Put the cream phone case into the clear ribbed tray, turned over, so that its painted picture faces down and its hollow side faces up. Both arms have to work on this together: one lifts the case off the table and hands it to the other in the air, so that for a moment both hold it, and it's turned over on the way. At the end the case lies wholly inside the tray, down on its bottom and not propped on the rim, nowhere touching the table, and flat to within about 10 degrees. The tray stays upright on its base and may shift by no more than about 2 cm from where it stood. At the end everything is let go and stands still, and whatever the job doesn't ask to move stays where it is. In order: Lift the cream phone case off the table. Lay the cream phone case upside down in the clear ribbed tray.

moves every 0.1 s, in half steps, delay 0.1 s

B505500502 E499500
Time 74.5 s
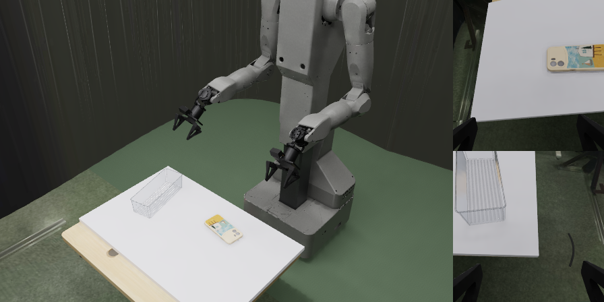C534 R447780691443564448425487565090e553747798 L550776594452561437430517569089e648746710 E500553

R494492500 B510500500
R492492500 B515500500
R493494501 B518500500
R493494501 B520500500
R494494500 B520500500
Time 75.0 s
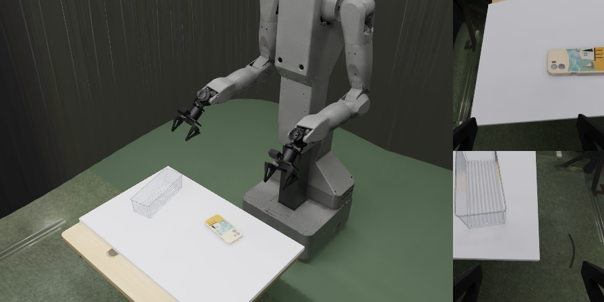C534 R445780688443564448425487565090e551747796 L548776592452561437430517569089e646746708 E500553

R497496500 B520500500
R497496500 B520500500
B520500500
B520500500
B520500500
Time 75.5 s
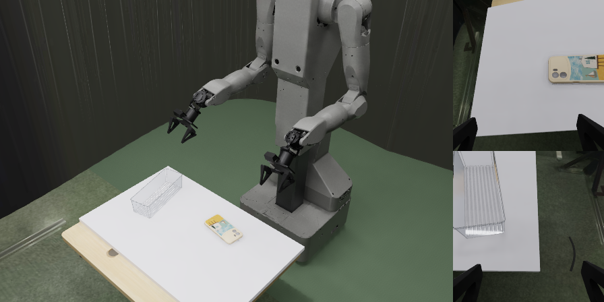C534 R441780684443564448425487565090e547747791 L544776587452561437430517569089e642746703 E500553

B520500500
B520500500
B520500500
B520500500
B520500500
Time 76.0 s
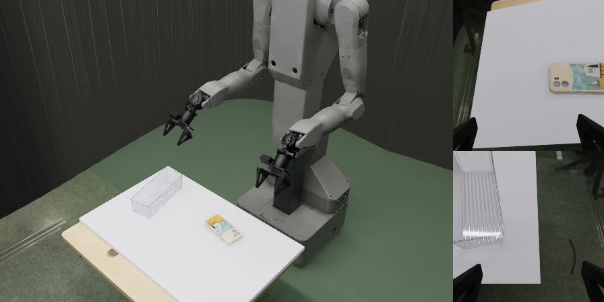C534 R437780679443564448425487565090e543747786 L539776582452561437430517569089e637746698 E500553

B520500500
B520500500
B520500500
B520500500
B520500500
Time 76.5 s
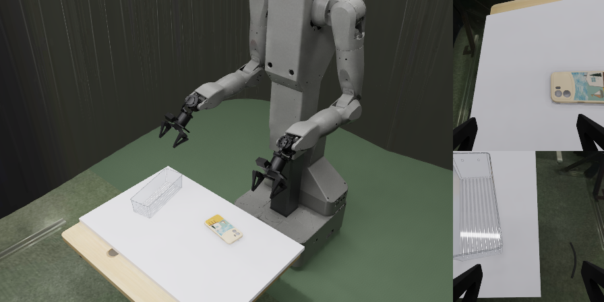C534 R433780674443564448425487565090e538747782 L535776577452561437430517569089e633746694 E500553

B520500500
B520500501
B520500500
B520500500
B520500500
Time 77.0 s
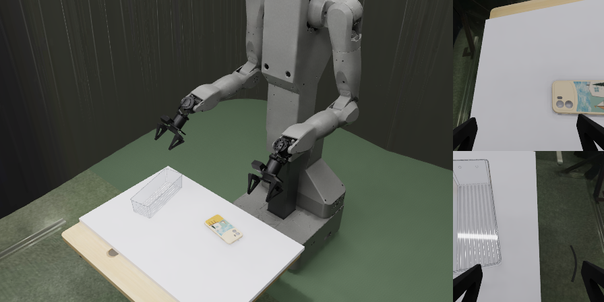C534 R428780670443564448425487565090e534747777 L531776573452561437430517569089e629746689 E500553

B521500500
B521500500
B521500500
B520500500
B520500500
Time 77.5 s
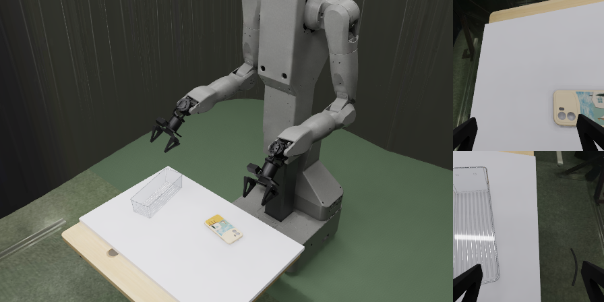C534 R424780665443564448425487565090e530747772 L527776568452561437430517569089e624746684 E500553

B520500500
B520500500
B520500500
B520500500
B520500500
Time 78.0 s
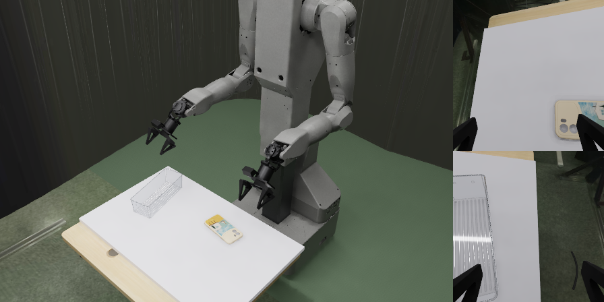C534 R419780660443564448425487565090e525747767 L522776563452561437430517569089e620746679 E500553

B520500500
B520500500
B520500500
B520500500
B520500500
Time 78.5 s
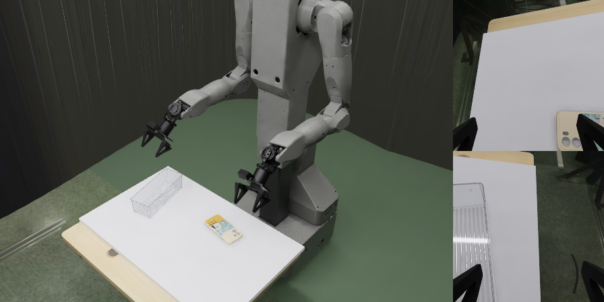C534 R416780656443564448425487565090e521747763 L518776559452561437430517569089e616746675 E500553

B520500500
B520500500
B520500500
B515500500
B511500500
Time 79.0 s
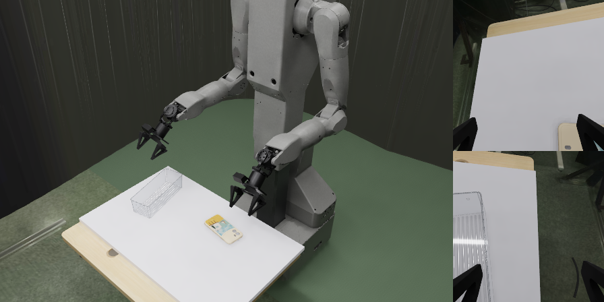C534 R411780651443564448425487565090e517747758 L514776554452561437430517569089e612746670 E500553

B506500500
hold
hold
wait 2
L495504507502510496500
L489510515502520490500
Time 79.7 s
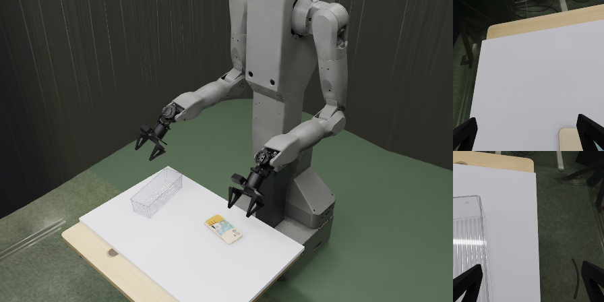C534 R410780649443564448425487565090e515747757 L512776553452561437430517570089e611746668 E500553

L489514518502528485500
L492512512499532482500
L494514511501534480500
L492514510501534480500
L494514508499532482500
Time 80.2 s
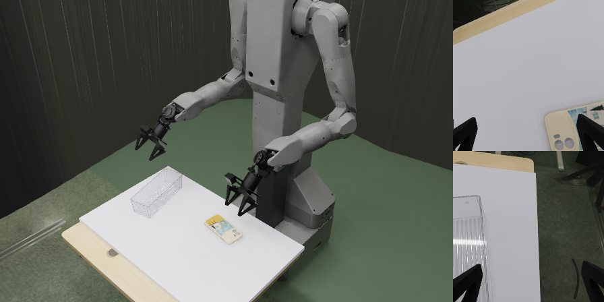C534 R410780649443564448425487565090e515747757 L508780560445569452451520585089e619744657 E500553

L491512508499532482500
L491514511499532482500
L491514508499534482500
L491514505499534482500
L490514504499532482500
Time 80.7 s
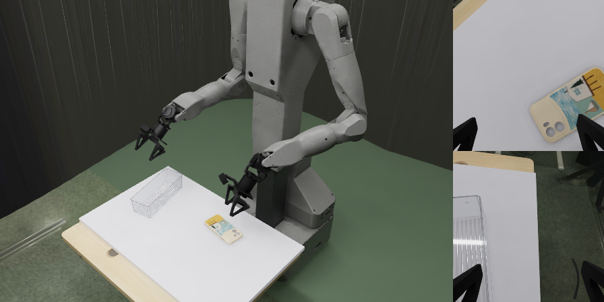C534 R410780649443564448425487565090e515747757 L504786566445578471482523596089e626737640 E500553

L489512502499532482500
L487512506501534483500
L489512502499534484500
L489512499499532484500
L489514502501532483500
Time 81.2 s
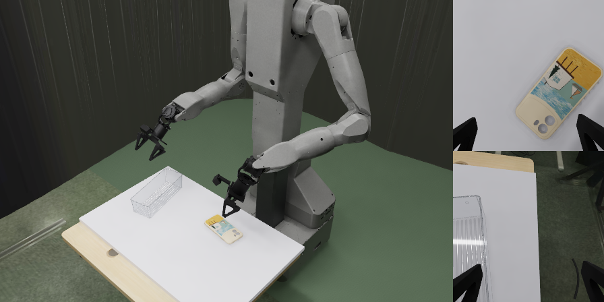C534 R410780649443564448425487565090e515747757 L501792573453588491519520596089e624729623 E500553

L487516504501532483500
L486516499499532484500
L486518499499534484500
L487520501501534483500
L486520499501532483500
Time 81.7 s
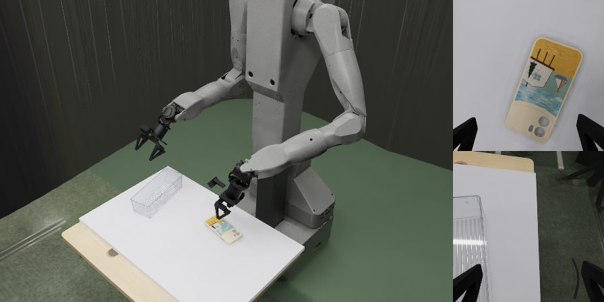C534 R410780649443564448425487565090e516747757 L499798577465594505547513587089e616724614 E500553

L485520498501532486500
L483522502502534487500
L487522501502530487500
L492520497502524487500
L490518495500514494500
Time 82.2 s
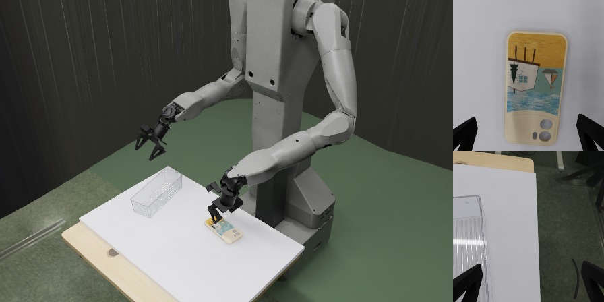C534 R410780649443564448425487565090e516747757 L498806578482597515571503570089e605721608 E500553

L492518494
L497520500
L500520500
L498518504
L500518506
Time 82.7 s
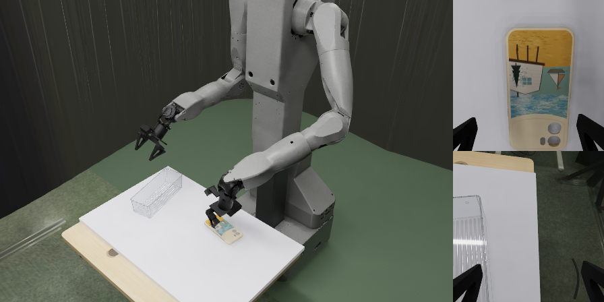C534 R410780649443564448425487565090e515747757 L497809576485598516575501566089e600721608 E500553

L500518506
L501518504
L501514504
L501508504
L501504504
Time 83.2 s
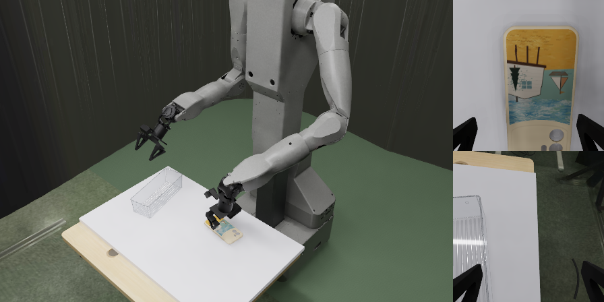C534 R410780649443564448425487565090e515747757 L497813576485598516575501566089e598722609 E500553

L501504504
L501504504
L500502503
hold
hold
hold
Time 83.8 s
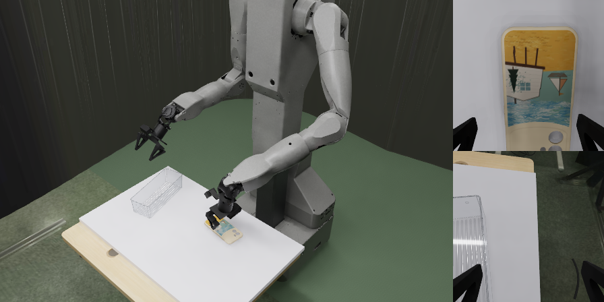C534 R410780649443564448425487565090e515747757 L497813577485598516575501566089e598722609 E500553

hold
L508508509
L513514518
L515514516500500497500
L512518510
L507516499
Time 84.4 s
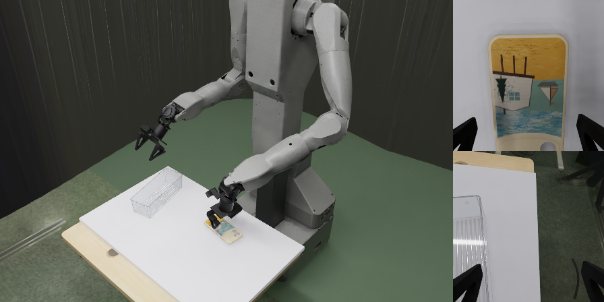C534 R410780649443564448425487565090e515747757 L498815580485598516576500565089e599723610 E500553

L503516497
L501514501
L498516504
L500516503
L500516500
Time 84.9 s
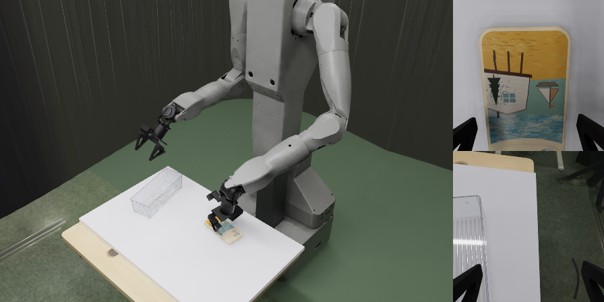C534 R410780649443564448425487565090e515747757 L499819580486598516576500566089e598724611 E500553

L500510500
hold
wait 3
L500502500
L500506500501502501500
L500510500
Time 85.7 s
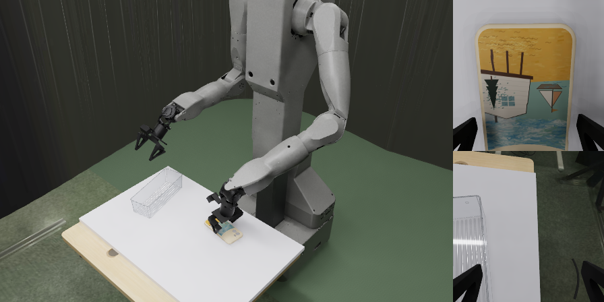C534 R410780649443564448425487565090e515747757 L499821580486598516576500566089e597724612 E500553

L499512501
L499512501
L497514503
L499508501
hold
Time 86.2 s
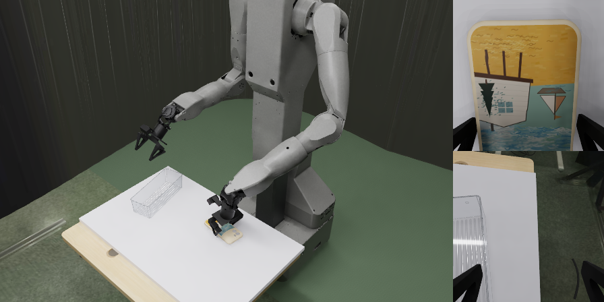C534 R410780649443564448425487565090e515747757 L499824580486598516576500565089e596725613 E500553

L499502501500500500481
L499502501500500500481
L500502503500500500489
L501502501500500500489
L501502501500500500490
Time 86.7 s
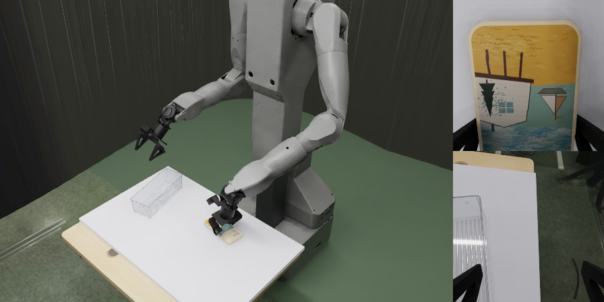C534 R410780649443564448425487565090e515747757 L499824579486598516576500565081e596725613 E500553

R513498496494490503460 L501486501
R527498491490480504460 L501470501
R539496489487472506460 L499458501510494502490
R547504495485470508472 L499452493520486504490
R550504492484466506488 L496444490527480506490
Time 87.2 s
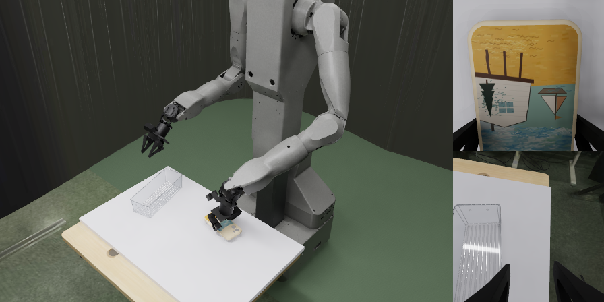C534 R415778646449557435417489555034e514746763 L498819582485597521575498566081e597724612 E500553

R549500491484466506500 L495442494529478506490
R544498489484468509500 L489440502534478507490
R544498489484468509500 L484442506535478506490
R550502487484466506500 L480444510535478506490
R547504490484466506500 L478446509534478507490
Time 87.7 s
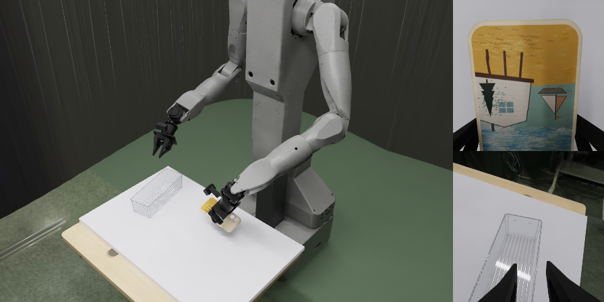C534 R427776641469541414405490530026e510744774 L495806583474587543562481576081e598724611 E500553

R543502488484468506500 L471446516535478509490
R543500488484468506500 L471448518535478506490
R545498484484468506500 L469450517535478506490
R545498484483468508500 L468448518535478509490
R538492479481468509500 L467450520535478509490
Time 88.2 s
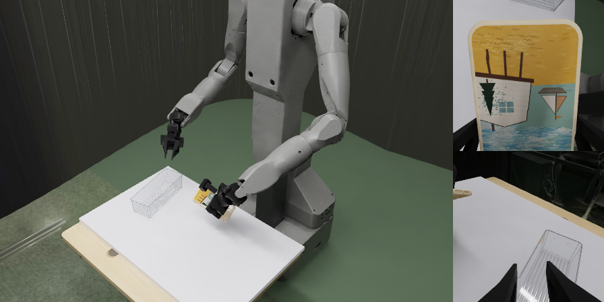C534 R440777638492529405401488505026e505742778 L489794586461571559550463578081e596725613 E500553

R538492479483466508500 L468452521535478506490
R536492478483466508500 L465452521535480506490
R537492475483468508500 L462450521535480509490
R537490475483468508500 L462450521535478509490
R538490473483468508500 L464452522536478507490
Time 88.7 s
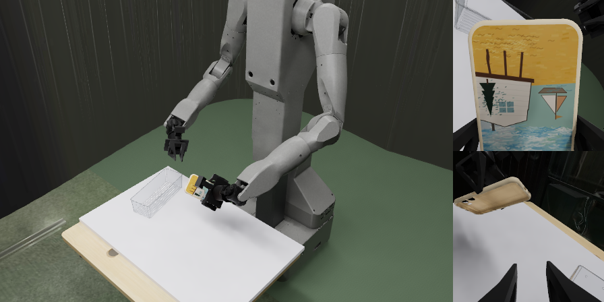C534 R453775633523512403405479475026e498742773 L480781591443546568537441571081e593729619 E500553

R535490473481468509500 L463456525536480507490
R534490472481468509500 L461454525535480509490
R534490469481468506500 L459452524535478509490
R533488468481470506500 L462454524535480509490
R520490474487482504500 L476472519524488505490
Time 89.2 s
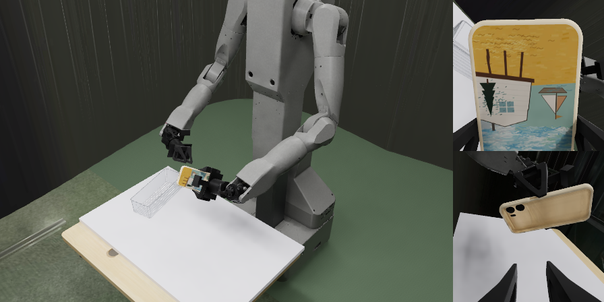C534 R464775628550500413418468453026e491742764 L471771595428521566529423557081e591734628 E500553

R514490477490486504500 L479476516518490505490e499510520
R518492481490484504500 L478470509518488505490e501508518
R521498484491482505500 L483466505520488507490
R514490479491486502500 L486476505515490505490
R508490482493490501500 L485480511514494503490
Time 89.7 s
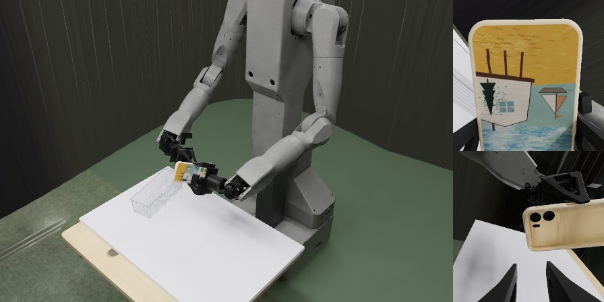C534 R469774624563495422427461444026e487741754 L466765598421508561527415546081e589737634 E500553

R506494486493492501500e506502468 L485482508511494503490
R509496489494490503500e511504468 L489480502510494505490
R512496486493492501500 L490478501510494505490e506502500
R513494485493492501500 L490482501510494502490e509500498
R506494489496494501500 L496486498507496502490
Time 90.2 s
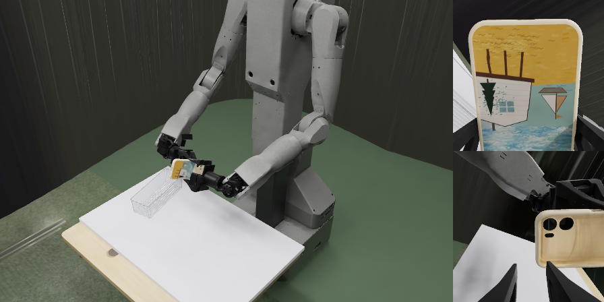C534 R471773621569492428433457440026e488741748 L462763601418501557526412539081e588739639 E500553

R502496493 L502490490
R497496497 L502490493
L502492493
L502490493
L502494493
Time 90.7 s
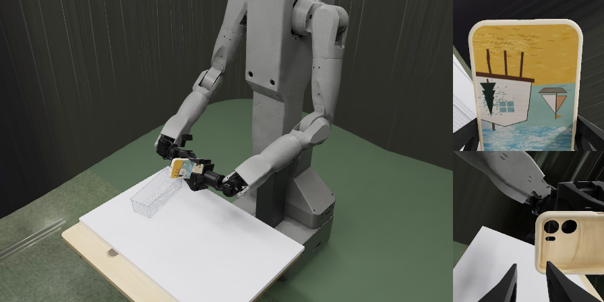C534 R472772620571492430434456439026e487741746 L462762602417500556526411538081e588739639 E500553

L500494497
hold
hold
hold
hold
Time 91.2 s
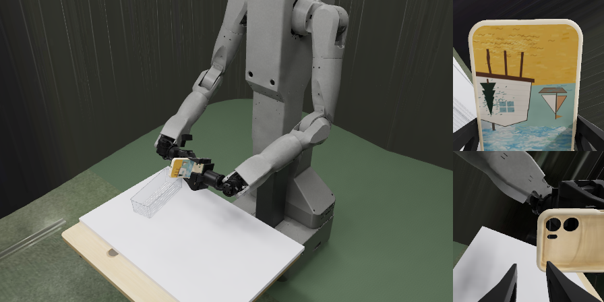C534 R472772620571492430434455439026e487741745 L462761601417499556526411538081e588739639 E500553

R503498494
R506496489
R508494485
R508494485
R506494486e518504484
R505496487e521506484
R511496485
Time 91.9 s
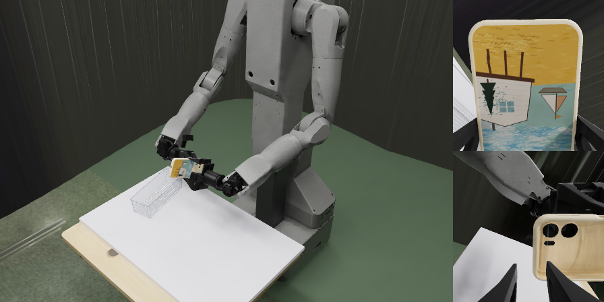C534 R472771617571491430434455440026e488741743 L462761601417499556526411537081e588739639 E500553

R516500488
R515500489503500497500
R512500489
R512502489
R510502493
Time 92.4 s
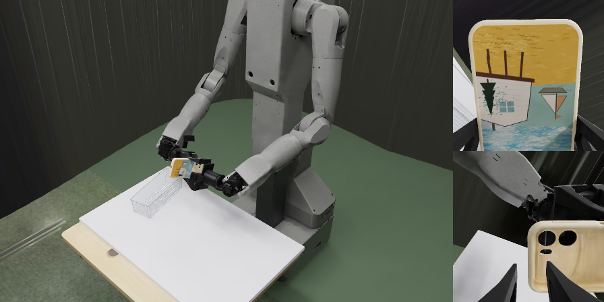C534 R475770614571491430434456439026e491742740 L462761601417499556526411537081e588739639 E500553

R510502493e520504490
R510500491e523506487
R515498487
R520504490
R513504494
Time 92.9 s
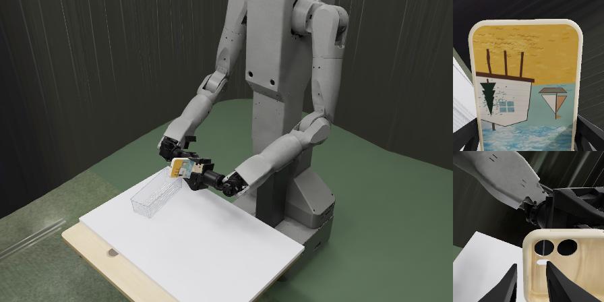C534 R476769611570491430434455440026e493742738 L462761601417499556526411538081e588739639 E500553

R513504494
R516504491
R519504488
R520502490
R500500500500500500500 L497500503
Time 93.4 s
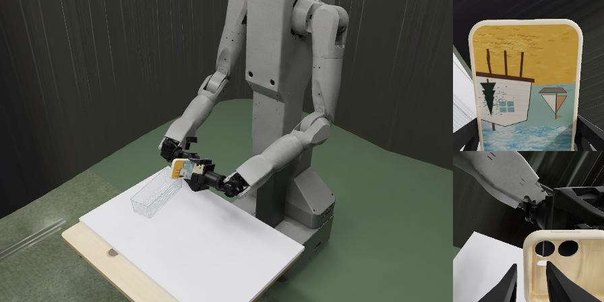C534 R477769610570491429433455440026e494742737 L463761600417500555526411538081e589739638 E500553

R500500500 L497498506
L497498506
R504500499 L497498503
R506502500500500500474
R506502500500500500474
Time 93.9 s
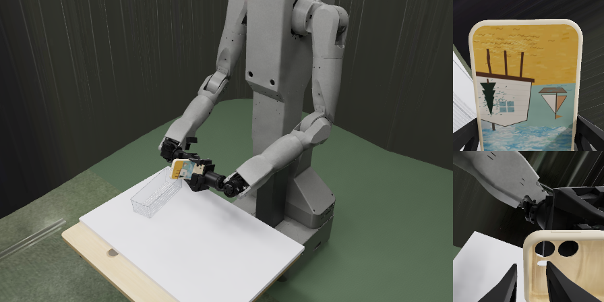C534 R477769610570491429433456440021e494742737 L463761600417499555526411538081e589739638 E500553

R507504499501500499485 L498502504
R503500497
R504498496
R504500496
R503498494
R502498496
R502498496
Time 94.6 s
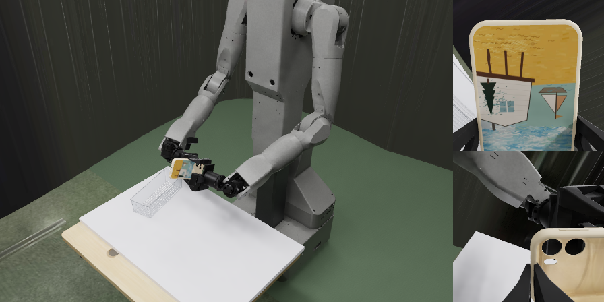C534 R478770611570491429433456440003e494743737 L462761599417499555526411538081e588739638 E500553

R503498497
R503498497
R502498496
R502500496
R502498496
R502498496 L501500501500500500514
R502498496 L501500501500500500509
R502498496 L500500503500502500508
L503502494
R498502504 L506500489
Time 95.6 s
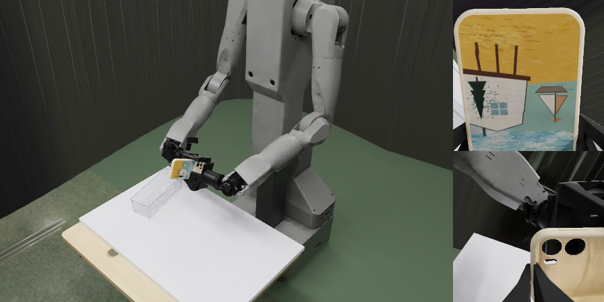C534 R478769610569490429432456441003e495743737 L462761602417499556527411537088e588739639 E500553

L505502490
R490502509 L521500476
R482502519 L536496459
R475506526508500509498 L546496447
R467508530518502516498 L547498444
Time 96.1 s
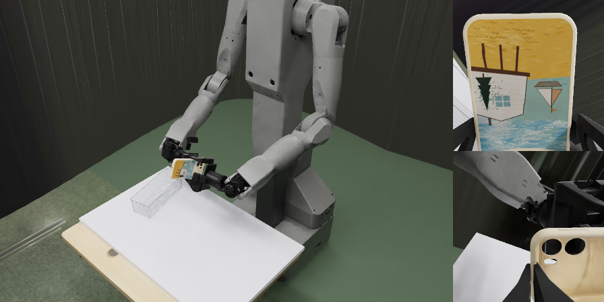C534 R478769611570490430434456440003e495743737 L465761600418498557528411537089e590738637 E500553

R462506532526504522498 L539496454e536484459
R459504535529504525498 L533494462e534484461
R460510539531502526498 L529496463
R457510539531504526498 L524496464
R456508535530504527498 L515498478
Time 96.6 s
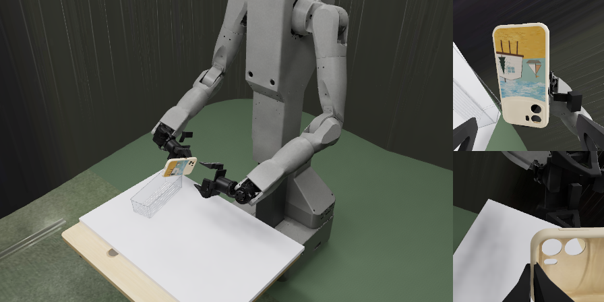C534 R469771617568519429440458431003e487741747 L474760590418499557527411537089e597736630 E500553

R459508535530502527498 L511498485e518490478
R457510533533502527498 L505498490e518488478
R456508532533502527498 L503498489
R452504527530502527498 L503496486
R449502524528502528498 L499498493
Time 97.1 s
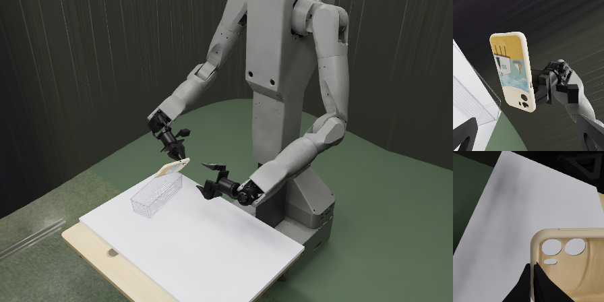C534 R459775625558553438447467422003e479738754 L476760588418499557527411536089e600734626 E500553

R449506524530502527498
R452506525530502527498 Le514490482
R451508523530504527498 Le517488480
R452508522530504527498 L505498493
R452514522530502527498 L503498492
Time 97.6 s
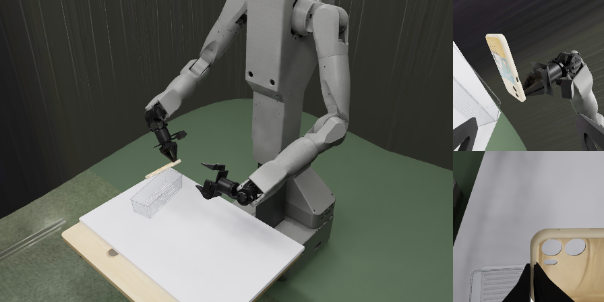C534 R447779632539582458452479415003e469733755 L476759587418498557527411537089e601732624 E500553

R454516520530502527498 L498502504
R454520518530504527498 L498504507
R455524516530504527498 Le514488482
R464530514530502527498 Le515486478
R470536511531504526498 L505498493
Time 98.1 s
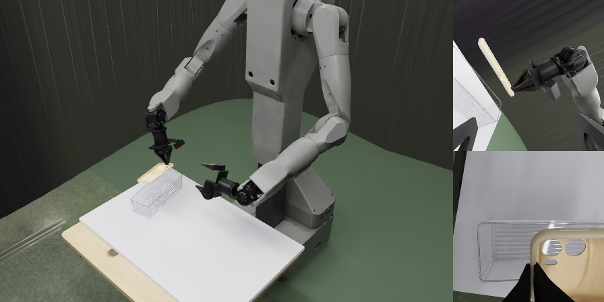C534 R437785637516597483454492411003e462729750 L476760588418498557527411536089e602732622 E500553

R478534506526504522498 L503496492
R487530498522502518498e485486465
R497526497511500509498e488490478 L498506507
R493518495 L498502504e512488484
R492514497 Le512486481
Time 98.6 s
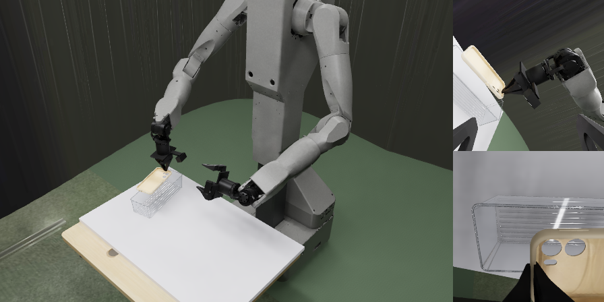C534 R435794639501600502454502411003e459726743 L477760587418500557526411538089e603731621 E500553

R496518501 L503496492
R499518501 L503498492
R503518500 L500502503
R503518500 L500506508
R501516501e494496500 L498502504e511490485
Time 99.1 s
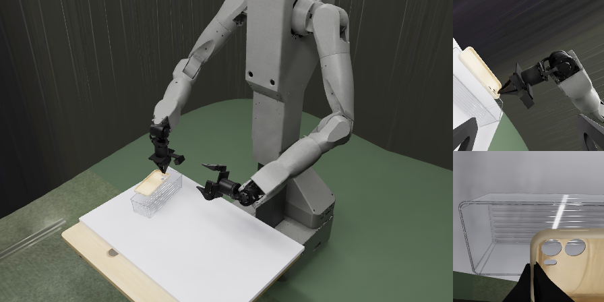C534 R433797639500600500453501412003e460727742 L477759586417499556526411538089e605729618 E500553

R504510502e492494500 Le509490486
R501504501 L503496494
R490496501 L502496493
R492496500 L501504504
R496498501 L498504507
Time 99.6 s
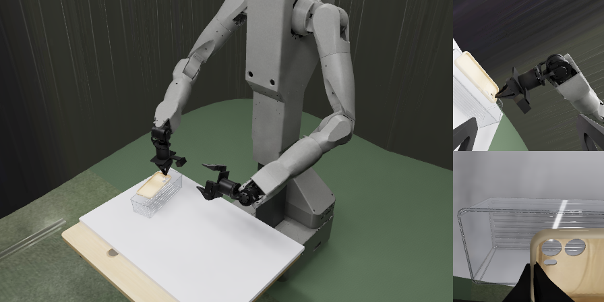C534 R434799639501600501454501411003e459726742 L477759586417499556527411538089e605728617 E500553

hold
hold
hold
hold
hold
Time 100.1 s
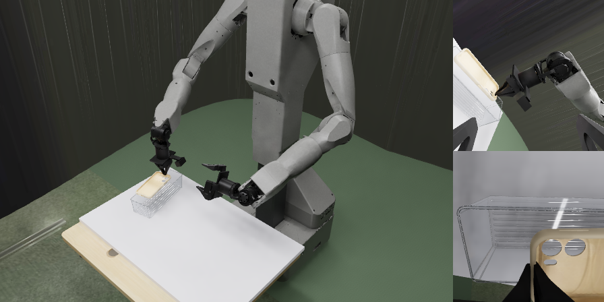C534 R434799639501600501454501411003e459726742 L476759586417499556526411537089e605728617 E500553

hold
R505502509500502500498
R509504513500504500498
R510506517
R512510516501502499498
R512516513
R511516509501502499498
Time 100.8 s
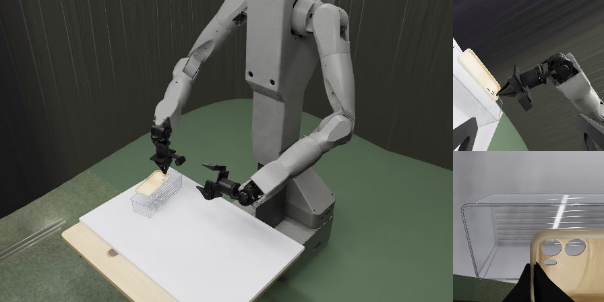C534 R434799640500600500452500412003e459726744 L476759586417499556527411537089e605728617 E500553

R508514506
R510514505
R507514505
R506510503
R507508502
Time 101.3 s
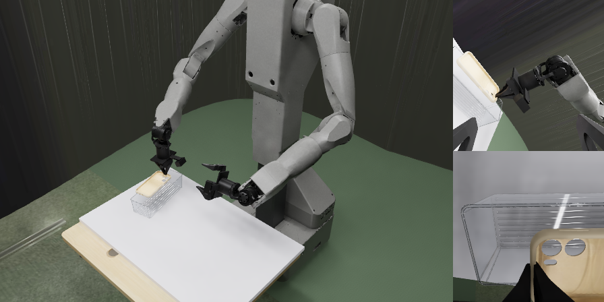C534 R434801642500600500451500413003e460727745 L476759586417499556527411537089e605728617 E500553

R508506500
R508504500
R507504499
R506502500
hold
